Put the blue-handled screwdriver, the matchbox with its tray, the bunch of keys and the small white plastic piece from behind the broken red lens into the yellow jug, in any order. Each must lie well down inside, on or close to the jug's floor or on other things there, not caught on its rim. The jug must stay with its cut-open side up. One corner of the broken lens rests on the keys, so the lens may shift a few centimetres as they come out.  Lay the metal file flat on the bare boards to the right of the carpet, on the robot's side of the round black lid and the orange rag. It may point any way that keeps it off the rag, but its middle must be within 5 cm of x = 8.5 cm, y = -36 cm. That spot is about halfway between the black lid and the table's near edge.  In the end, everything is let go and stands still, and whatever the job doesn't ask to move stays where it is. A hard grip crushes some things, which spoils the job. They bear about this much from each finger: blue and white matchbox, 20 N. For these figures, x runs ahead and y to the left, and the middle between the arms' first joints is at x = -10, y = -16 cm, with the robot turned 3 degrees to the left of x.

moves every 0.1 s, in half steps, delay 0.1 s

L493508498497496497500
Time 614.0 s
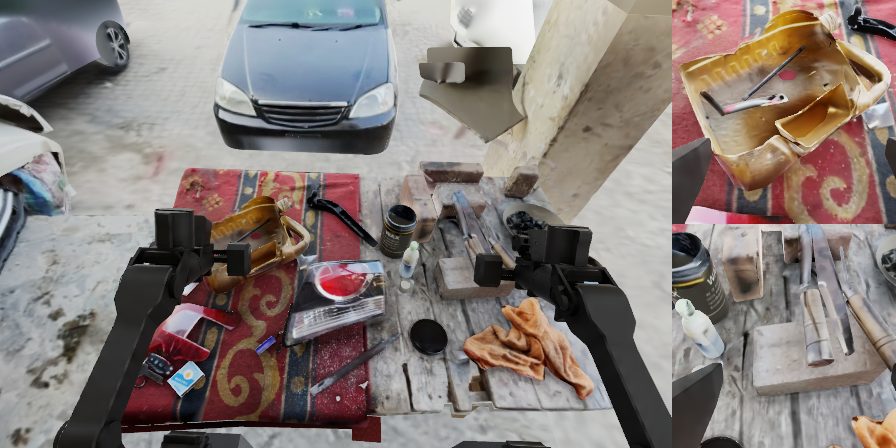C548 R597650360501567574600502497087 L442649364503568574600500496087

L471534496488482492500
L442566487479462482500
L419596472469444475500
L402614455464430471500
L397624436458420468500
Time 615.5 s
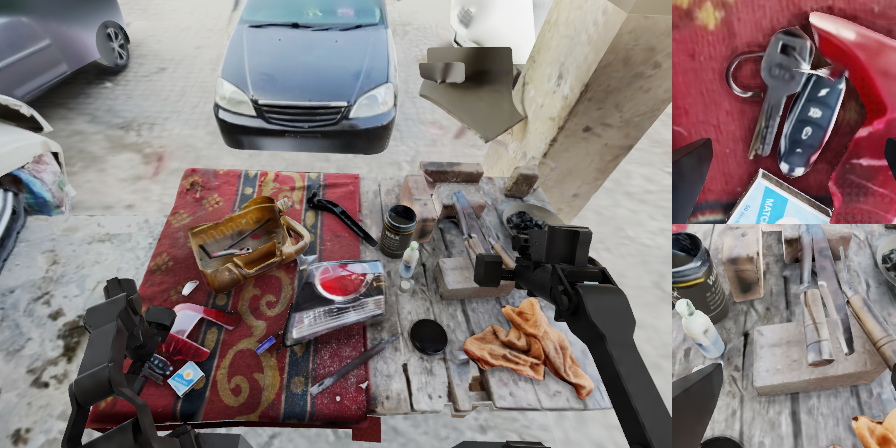C548 R597650360501567574600502497087 L403701323488599501514501599086

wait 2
L496502501502500499492
L496504501502500499492
L496508500500502500485
L497510497500502500491
L496508500500502500494
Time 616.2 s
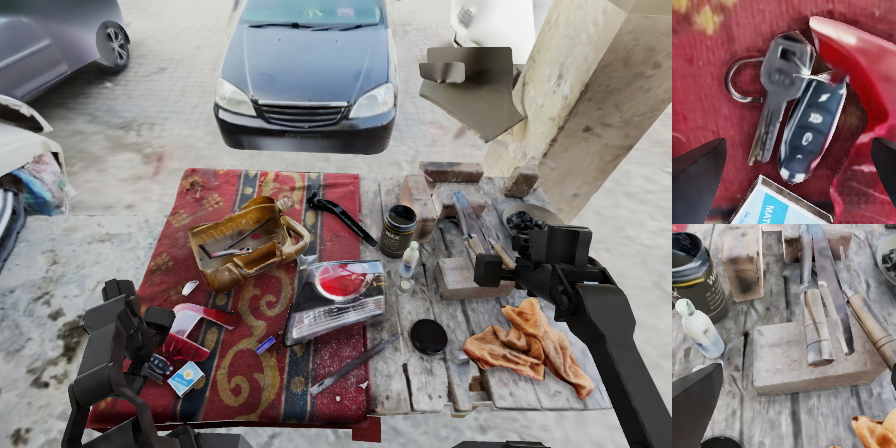C548 R597650360501567574600502497087 L402702323487599502514500599066

L497510499499500498506
L498510501
L498510501
L498508501
L497508499
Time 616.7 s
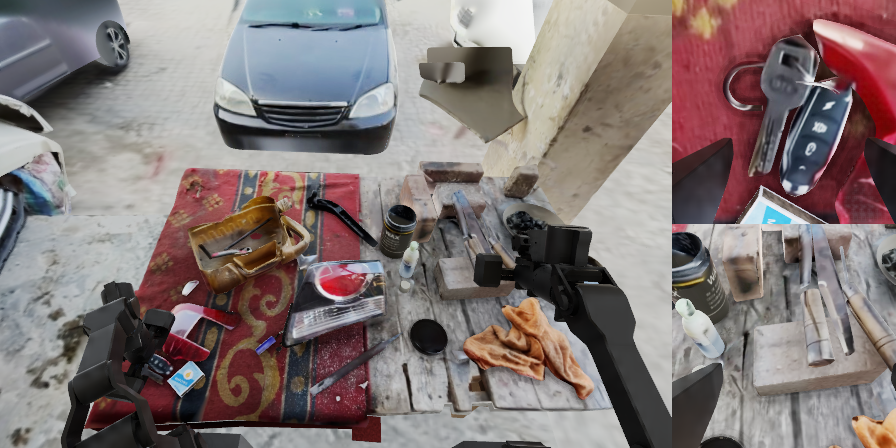C548 R597650360501567574600502497087 L401704323488599501515501599066

L497508499
L498510501
L498510501
L500510500
L500510500
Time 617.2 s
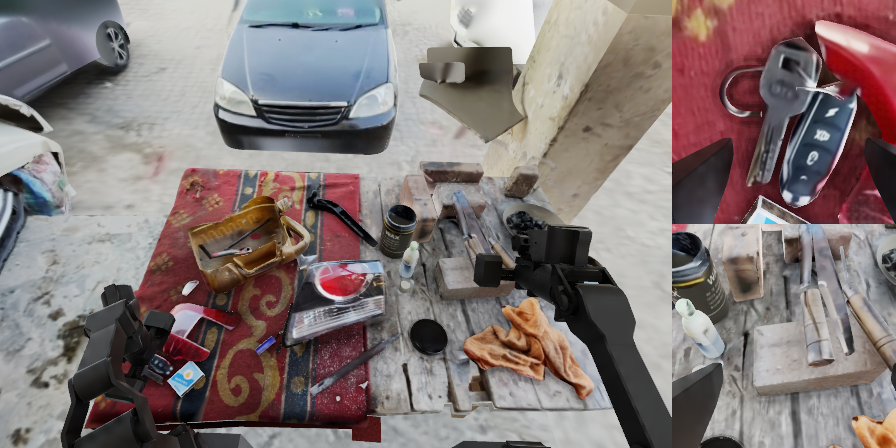C548 R597650360501567574600502497087 L401706323488599501515500599066

L500510500
L499512498
L500500500
L500500500500500500500
hold
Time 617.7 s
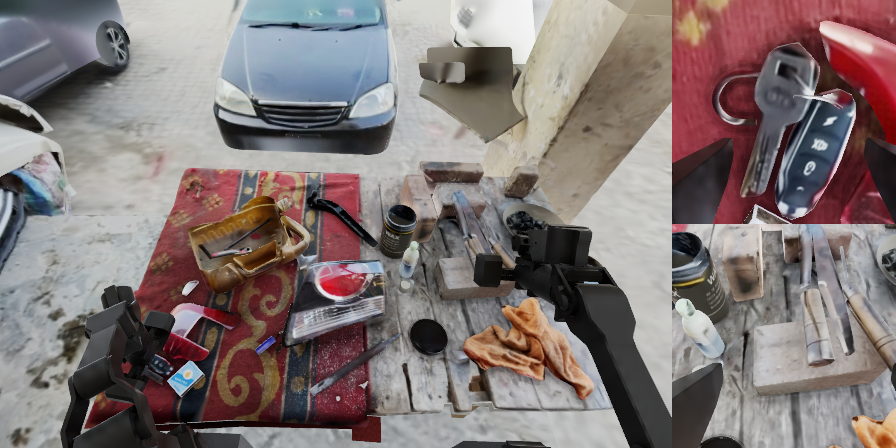C548 R597650360501567574600502497087 L400707323488599502515500599066

hold
hold
hold
L501500497
L504502492
L500504496
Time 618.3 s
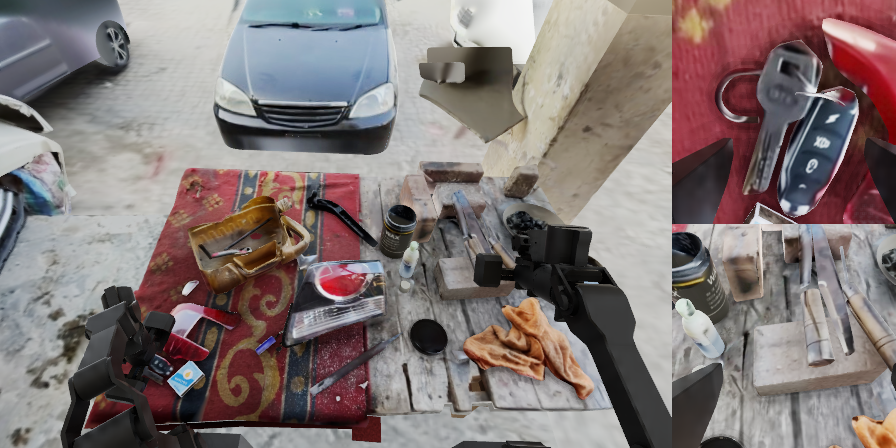C548 R597650360501567574600502497087 L401707323487599502515500599066

L499508498
L501506502
L502508499
L500508500
L500508500
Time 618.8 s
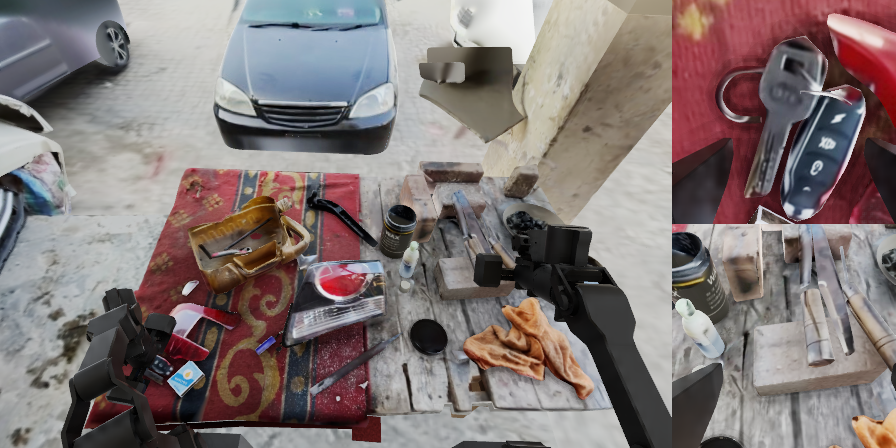C548 R597650360501567574600502497087 L401709322487599502515500599066

L500508500
L499508498
L499508498
L500504500
hold
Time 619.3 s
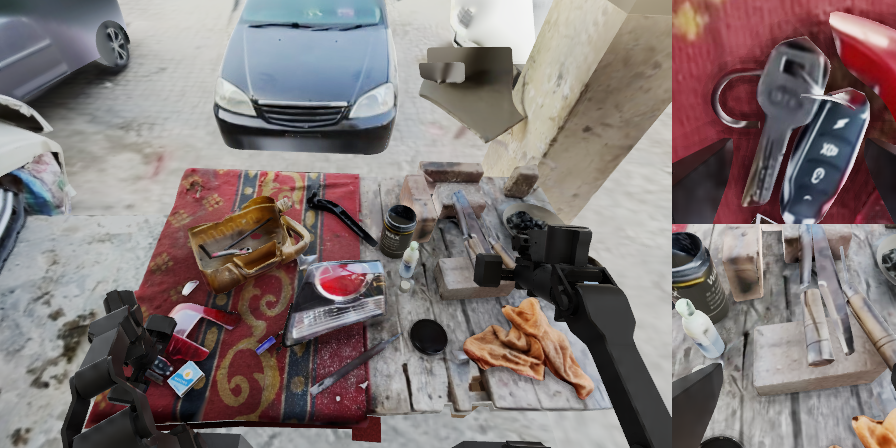C548 R597650360501567574600502497087 L400710322487599503515499599066

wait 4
L500502500500500500492
L499502498500500500492
L499502498500500500485
L500502496498500501485
L503502497497500499485
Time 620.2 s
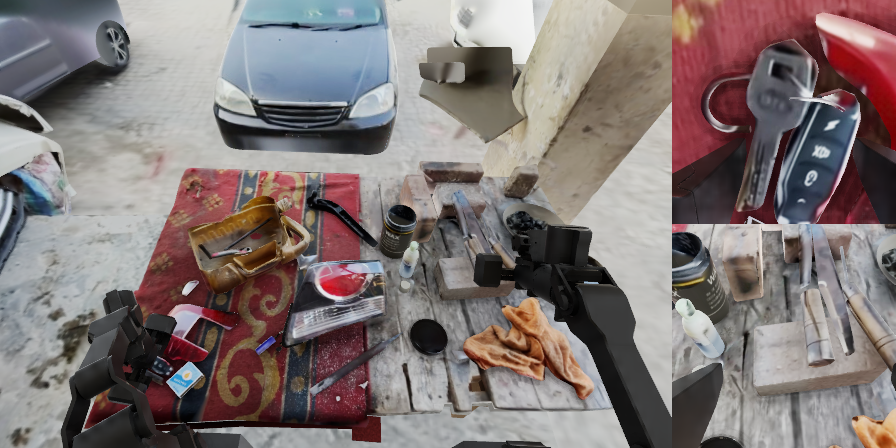C548 R597650360501567574600502497087 L400710323487599504515498599052

L501502497499500498485
L501502497500500500485
L501500497500500500492
L501502497497500499492
L502502499497498499492
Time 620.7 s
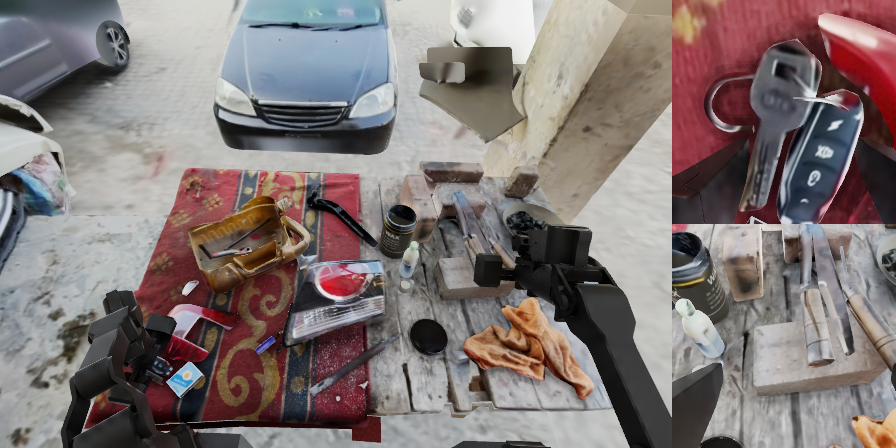C548 R597650360501567574600502497087 L400710323487599503515499599049

hold
hold
hold
hold
L501492497
L502480499
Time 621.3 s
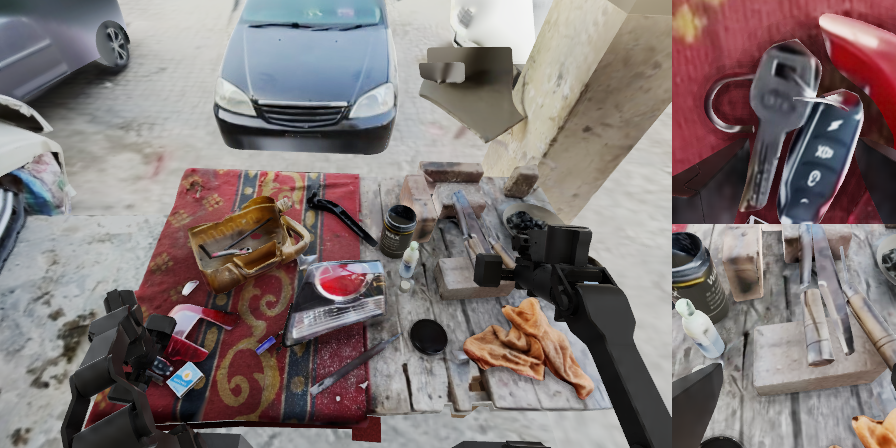C548 R597650360501567574600502497087 L400710323487599502514500599049

L506460511502502499490
L512446521504506499490
L524440549506512498490
L534440568508516497490
L541436581510522498490
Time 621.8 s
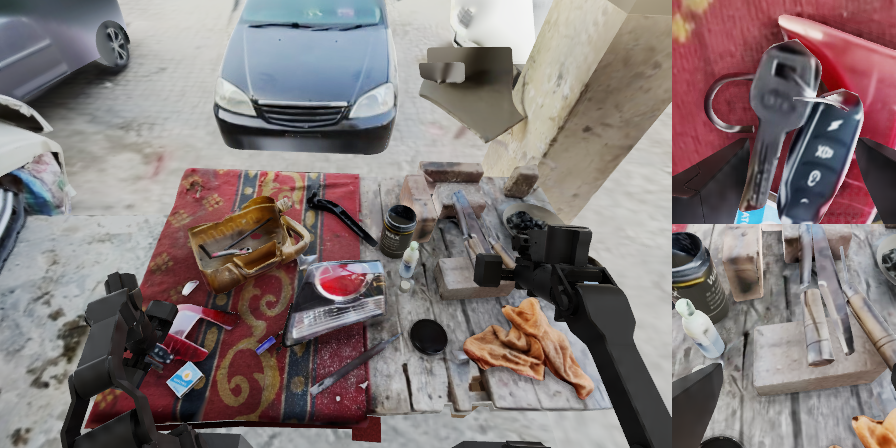C548 R597650360501567574600502497087 L403700329488599504520498598049

L541436581512524498490
L541434583514528497490
L541436581515530499490
L541436581515532501490
L542436580515532501490
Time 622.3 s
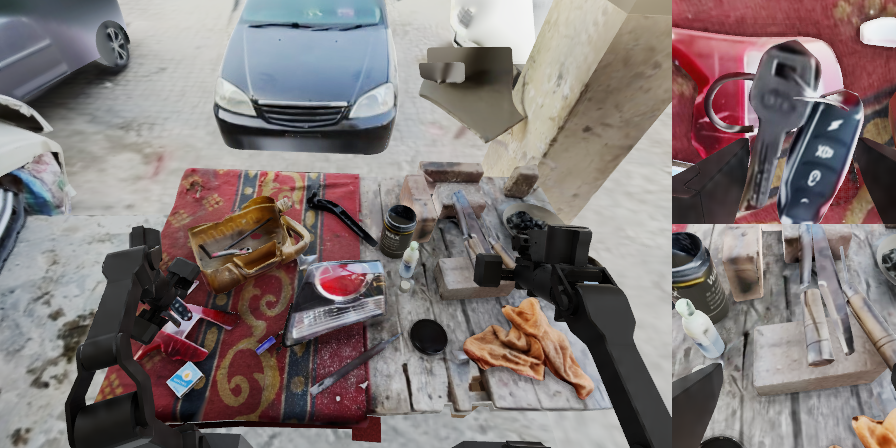C548 R597650360501567574600502497087 L413684350492598517542488590049

L541434583517532500490
L541434581518532502490
L541434581518532504490
L541434581517530505490
L539438575517526505490
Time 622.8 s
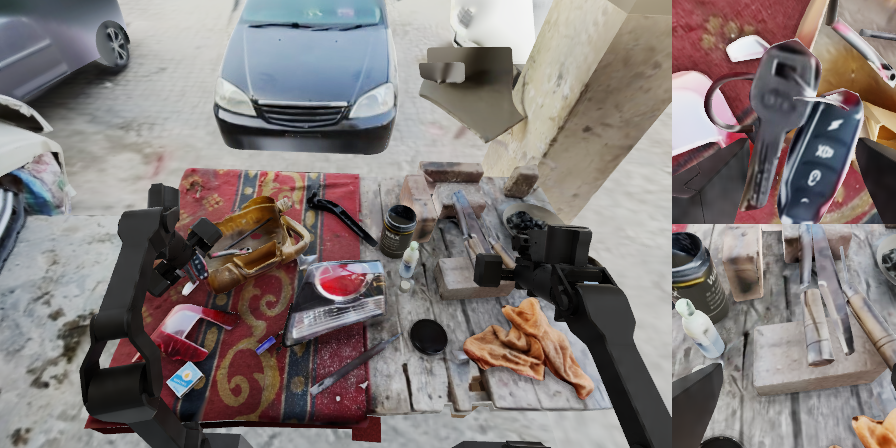C548 R597650360501567574600502497087 L423669371497595532565477573049

L534444568514522503490
L526456554512518504490
L522464541510516503490
L512482521505508502490
L502492506
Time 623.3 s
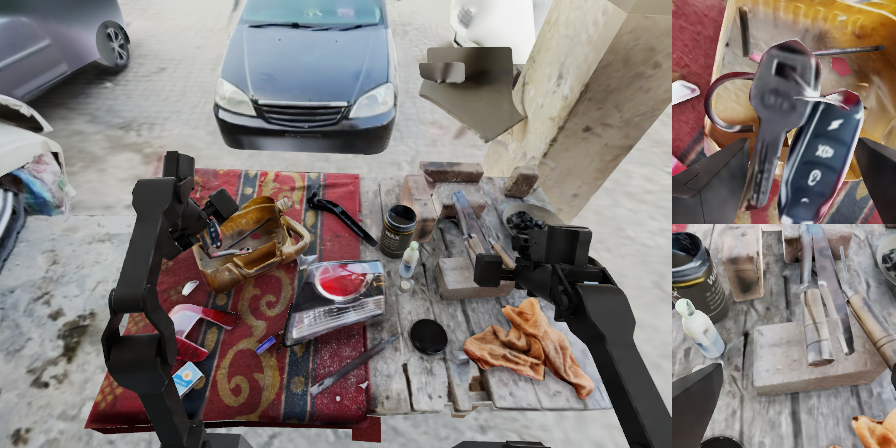C548 R597650360501567574600502497087 L430659385501591541577473558049

hold
L502496499
hold
L500496500
hold
L502506510
L510528539
L521560575
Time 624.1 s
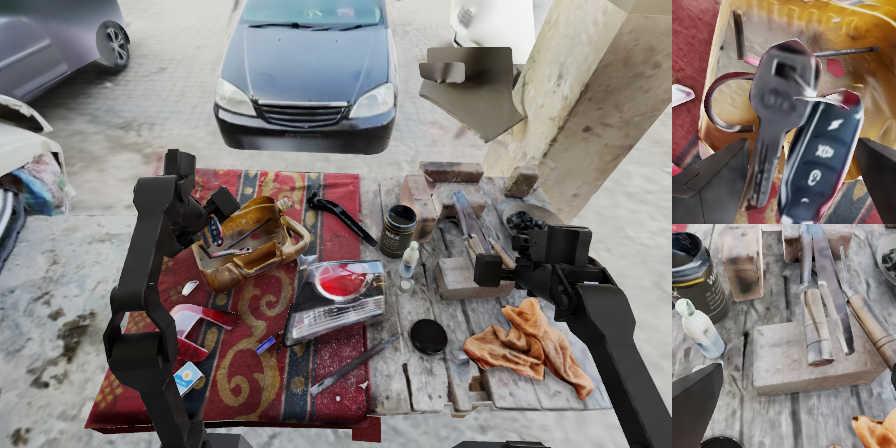C548 R597650360501567574600502497087 L431659387501591542577473558049

L532592603
L540616615
L550632612
L554638599
L551632579
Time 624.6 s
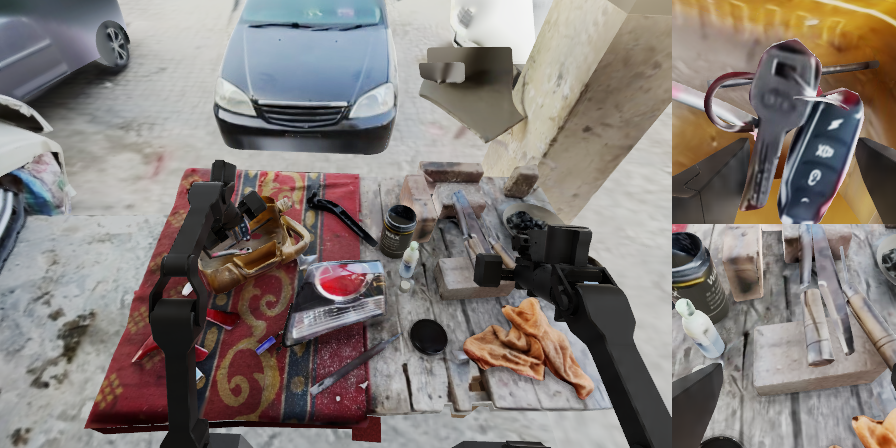C548 R597650360501567574600502497087 L441687411501591541577473558049

L542606557
L525566533
L509526514
L501504504
hold
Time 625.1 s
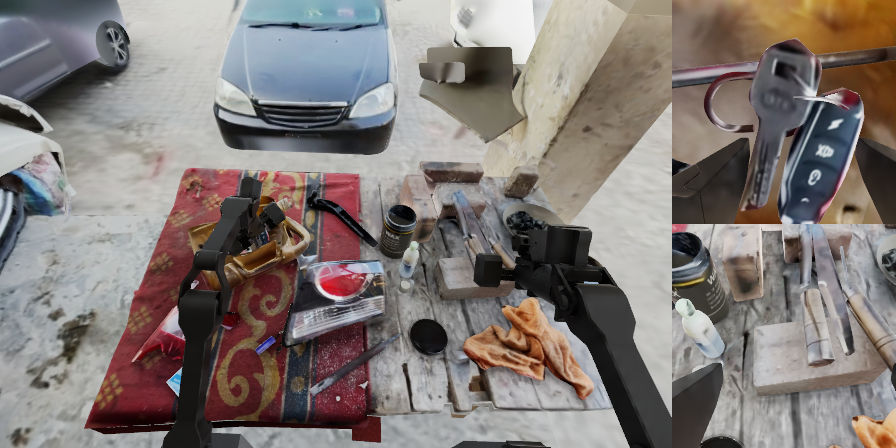C548 R597650360501567574600502497087 L448706421501591541577474558049

hold
hold
L500500500499500498522
L500500500499500498522
L500500500499500498515
hold
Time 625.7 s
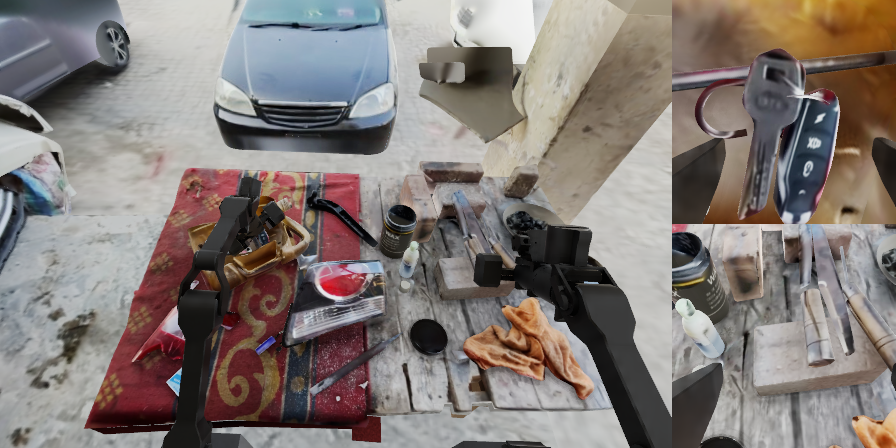C548 R597650360501567574600502497087 L448705421501591541577473558072

hold
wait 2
L500490494
L500482489
L497466475
L495456463501502502500
